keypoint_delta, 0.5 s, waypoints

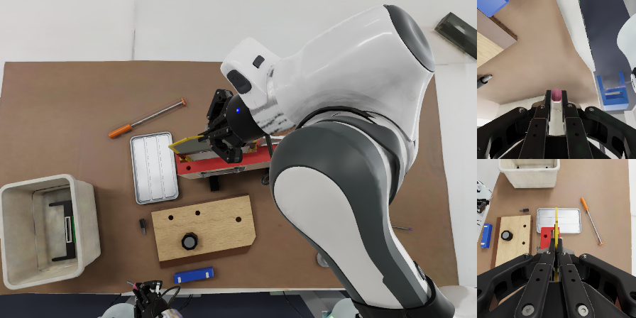R -51 467 105, -60 79 -9, -16 -1 99, 4. L -280 808 -286, -65 71 26, -37 0 -93, 15. Camera 885, 2 99 13, 100 -3 0

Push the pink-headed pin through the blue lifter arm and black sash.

R500500500500499505501499496 L501502499505500514493501486
